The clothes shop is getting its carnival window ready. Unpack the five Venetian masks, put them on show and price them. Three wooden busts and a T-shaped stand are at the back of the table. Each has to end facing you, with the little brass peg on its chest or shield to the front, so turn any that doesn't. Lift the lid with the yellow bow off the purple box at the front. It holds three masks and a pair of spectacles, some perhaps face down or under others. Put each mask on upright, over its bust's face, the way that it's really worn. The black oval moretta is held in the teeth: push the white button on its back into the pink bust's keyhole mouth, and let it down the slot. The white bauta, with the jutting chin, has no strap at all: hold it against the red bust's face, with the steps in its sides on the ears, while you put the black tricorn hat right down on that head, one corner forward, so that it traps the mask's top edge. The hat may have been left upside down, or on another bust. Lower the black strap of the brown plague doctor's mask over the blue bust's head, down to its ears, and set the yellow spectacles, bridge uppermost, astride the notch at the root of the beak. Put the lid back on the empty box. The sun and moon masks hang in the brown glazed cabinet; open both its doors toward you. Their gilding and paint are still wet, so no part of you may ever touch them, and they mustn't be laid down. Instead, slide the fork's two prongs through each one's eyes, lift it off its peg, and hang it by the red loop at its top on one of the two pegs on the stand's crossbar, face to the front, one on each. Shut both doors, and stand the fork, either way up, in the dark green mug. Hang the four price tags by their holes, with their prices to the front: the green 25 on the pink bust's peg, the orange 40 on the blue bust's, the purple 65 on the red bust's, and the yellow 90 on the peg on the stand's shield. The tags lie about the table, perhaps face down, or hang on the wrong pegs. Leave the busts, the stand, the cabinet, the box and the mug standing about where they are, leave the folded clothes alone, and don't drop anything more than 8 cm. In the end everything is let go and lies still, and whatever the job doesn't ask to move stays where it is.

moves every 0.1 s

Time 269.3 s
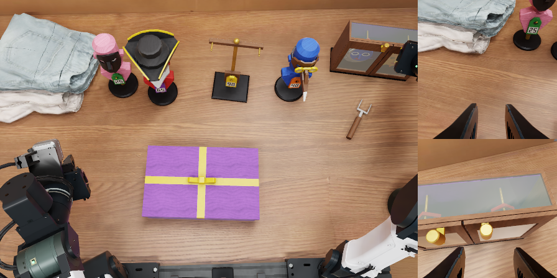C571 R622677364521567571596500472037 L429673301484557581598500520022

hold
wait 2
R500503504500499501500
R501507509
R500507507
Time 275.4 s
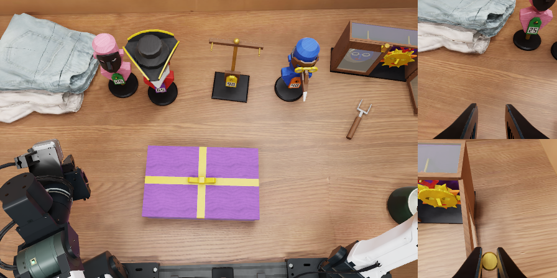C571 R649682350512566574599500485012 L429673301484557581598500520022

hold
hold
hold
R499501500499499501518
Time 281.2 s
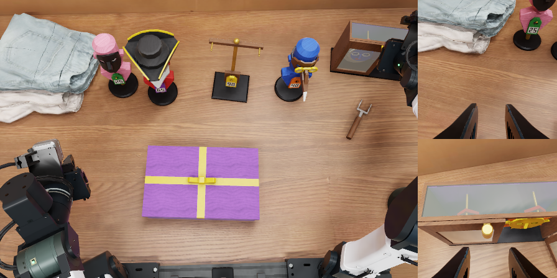C571 R611673365516565574598500478030 L429673301484557581598500520022

R499512506
R499513506
R499513506
R500514505497501502500
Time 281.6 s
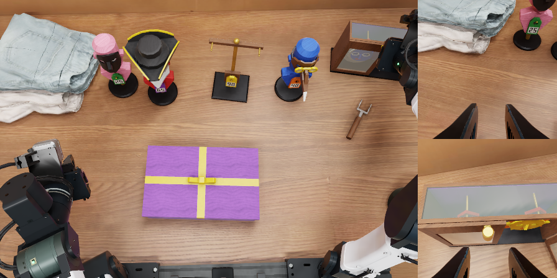C571 R610674366517566574598500478030 L429673301484557581598500520022

R500512503
R500507502
R499503501
hold
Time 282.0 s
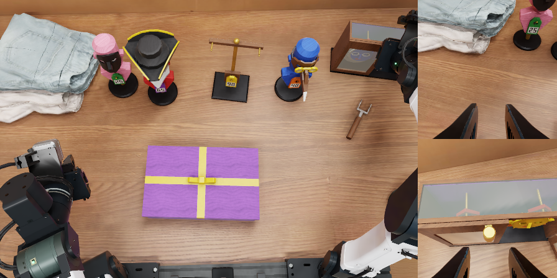C571 R610676367516567573597501477030 L429673301484557581598500520022

hold
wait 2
R501505503
R502508507
R502507507
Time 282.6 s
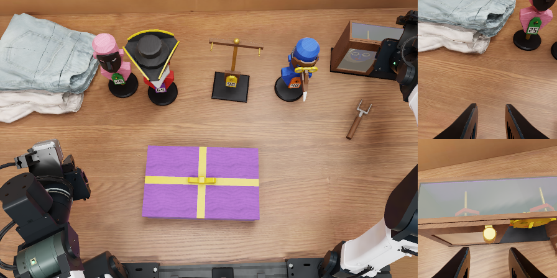C571 R611678367516568571597501477030 L429673301484557581598500520022

R502506508
R502502509
R502501510
R501501507
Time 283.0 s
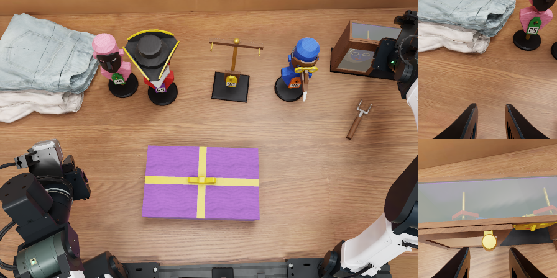C571 R611681370516568571597501477030 L429673301484557581598500520022

R501501506
R502501507
R502502508
R502502508
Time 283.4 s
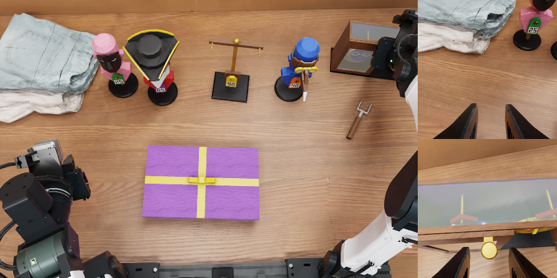C571 R612682371516568571597501477030 L429673301484557581598500520022

R501500506
R501498504
R501496503
R501497503
R501497503
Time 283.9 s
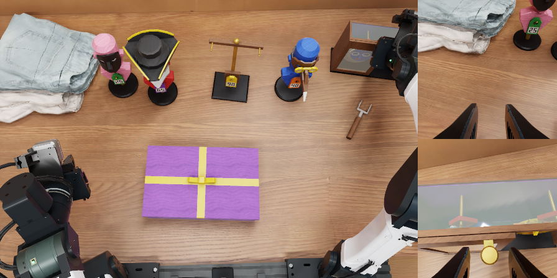C571 R612683372516568571597501477030 L429673301484557581598500520022

R501497502
R500498501
hold
hold
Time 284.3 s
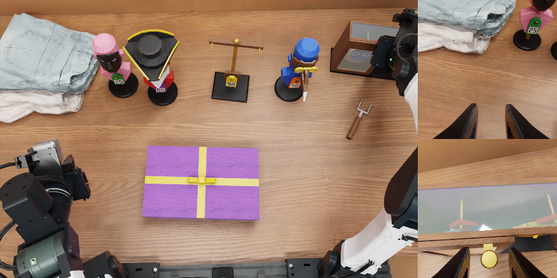C571 R612682372516567572597501477030 L429673301484557581598500520022

R500500500501500500495
R500500500501500500495
R500501499500500500492
R499503498499500500492
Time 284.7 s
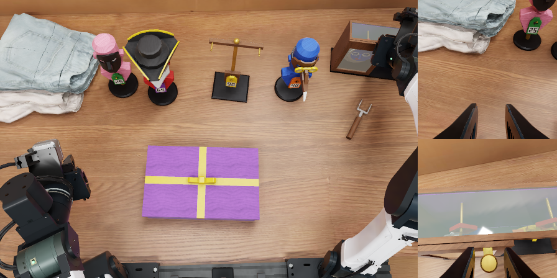C571 R612681373517566573597501477021 L429673301484557581598500520022

R499502498499500500492
R499502498499500500492
R499502498499500500493
R499502498499500500494
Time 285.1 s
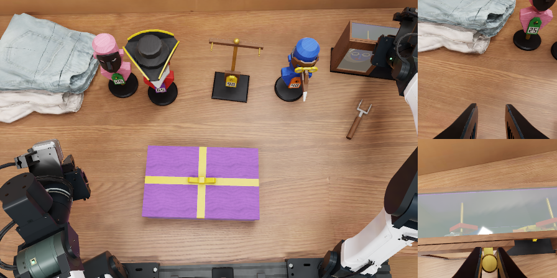C571 R612681373517566573597501477012 L429673301484557581598500520022

R500502498499500500495
R500502498499500500495
R500502498499500500495
R500502498499500500506
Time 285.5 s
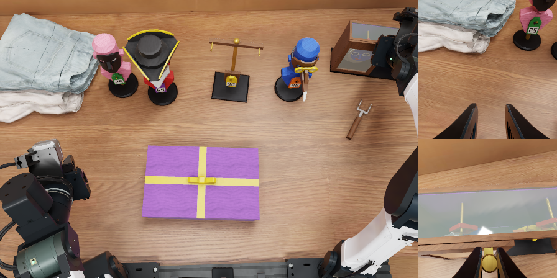C571 R612681373517566573597500477012 L429673301484557581598500520022

R500502498
R500502498
R500502498
R500502498
R500502499
R500502499
R500502498
R500502498
R500502499
R500502499
hold
R494500486500502500500
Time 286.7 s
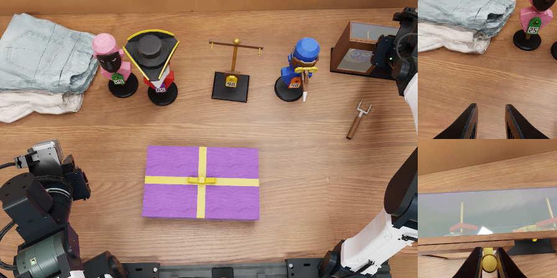C571 R612681372517567573597500477012 L429673301484557581598500520022

R488500472500504500500
R481501468500506500500
R480502472501508501500
R479502478501508501500
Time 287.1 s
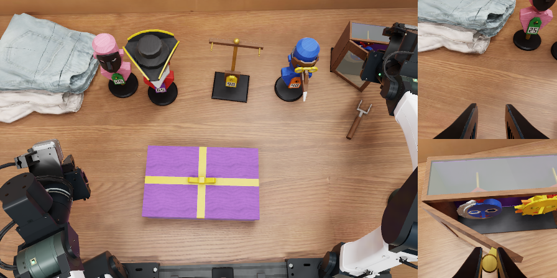C571 R604681362518567572597500475012 L429673301484557581598500520022

R477502481501509501500
R476503484500509501500
R475504486499510501500
R487503490500509501500
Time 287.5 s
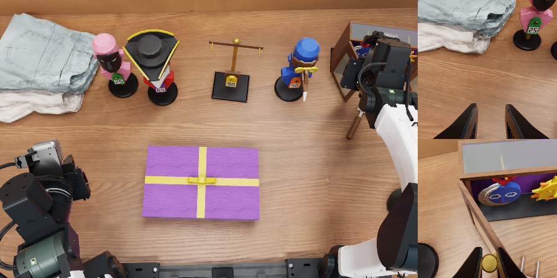C571 R593682358521567571596500472012 L429673301484557581598500520022

R488501496501508501500
R487500499501507501500
R483500502501505501500
R488499502501504500500
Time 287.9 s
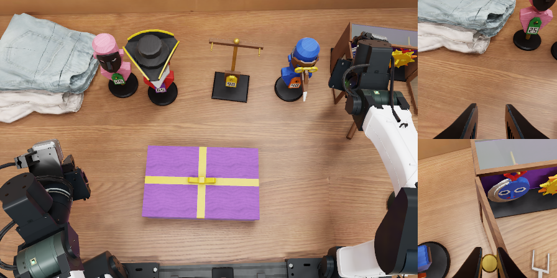C571 R588682358524567570595500467012 L429673301484557581598500520022

R492499504501504501500
R492499506501504501500
R491499508
R490499510
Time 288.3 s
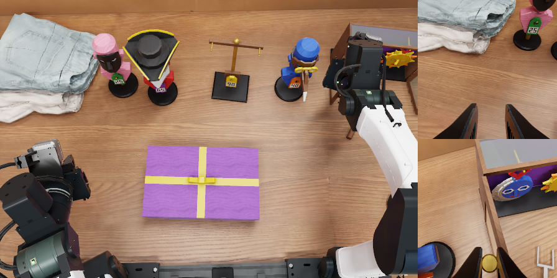C571 R585682358526567570593500464012 L429673301484557581598500520022

R491498511
R490498512
R490499512
R492499511
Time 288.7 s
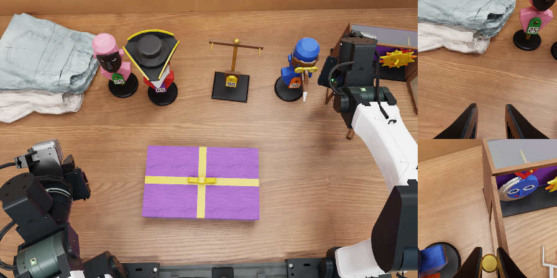C571 R583682359527567569593500464012 L429673301484557581598500520022

R495499509
R496500508
R497500508
R497500508
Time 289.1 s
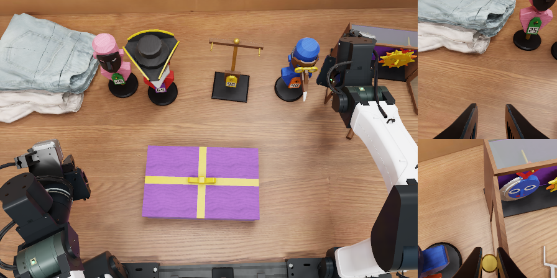C571 R582682359527567569593500464012 L429673301484557581598500520022

R497500508
R498500507
R499501505
R500502503
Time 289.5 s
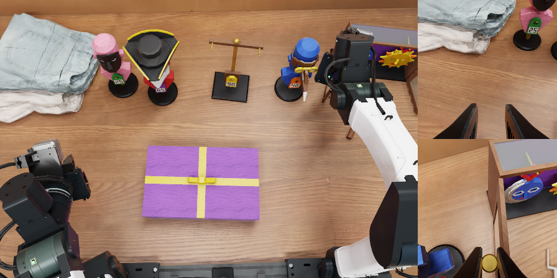C571 R581681361527567570593500464012 L429673301484557581598500520022

R501502502
R502501501
R502502501
R502502501500502501518
R501502501500501501518
